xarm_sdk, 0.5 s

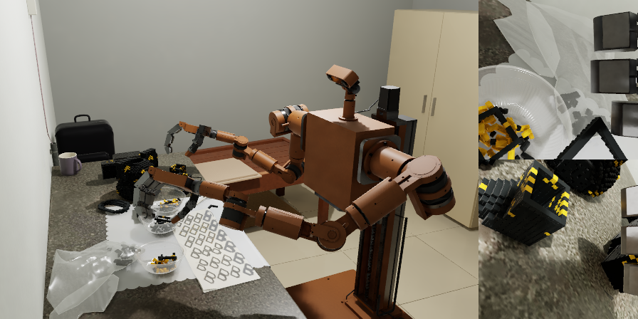R 421 -744 138, 33 39 -86, -33 90 28, 75, tips -131 -44 139, -176 -129 132, -155 -159 128, -130 -185 116. L 691 -80 155, 30 33 -90, 96 -13 27, 44, tips -132 58 131, -150 119 119, -113 135 124, -88 160 115. Base. Head -9 43. Camera 1020 1280 868, -38 -86 -34, -91 41 0
right.set_servo_cartesian([421.5, -744.1, 137.6, 162.0, 25.0, -167.9])
right.set_gripper_position(559)
right.move_thumb(-130.9, -44.2, 138.7)
right.move_index(-176.3, -128.7, 132.5)
right.move_middle(-155.0, -159.3, 128.2)
right.move_ring(-129.9, -184.8, 116.1)
left.set_servo_cartesian([691.1, -79.5, 155.1, 163.4, -20.6, 88.4])
left.set_gripper_position(312)
left.move_thumb(-132.4, 57.8, 130.5)
left.move_index(-149.8, 119.4, 119.1)
left.move_middle(-112.7, 135.4, 124.3)
left.move_ring(-88.2, 160.3, 115.4)
base.move(0.0, 0.0, 0.0)
head.move(-8.5, 43.0)

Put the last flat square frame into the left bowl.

right.set_servo_cartesian([421.5, -744.2, 137.7, 162.0, 25.0, -167.9])
right.set_gripper_position(553)
right.move_thumb(-130.6, -44.4, 138.6)
right.move_index(-176.0, -128.5, 132.6)
right.move_ring(-129.5, -184.5, 116.3)
left.set_servo_cartesian([711.8, -6.2, 133.0, 173.2, -29.2, 83.0])
left.set_gripper_position(305)
left.move_thumb(-132.4, 57.5, 130.7)
left.move_index(-149.6, 119.3, 119.3)
left.move_middle(-112.6, 135.3, 124.2)
